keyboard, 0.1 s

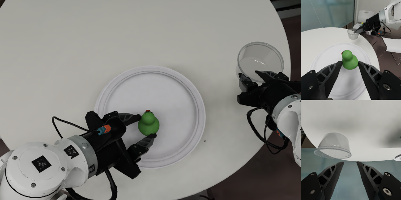R 247 646 328, -18 58 80, -97 0 -23, 31. L -10 587 175, 60 61 52, 65 0 -76, 36. Camera 750, 0 93 37, 100 0 0

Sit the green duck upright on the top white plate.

L> d4 r3 w16 q1 x7
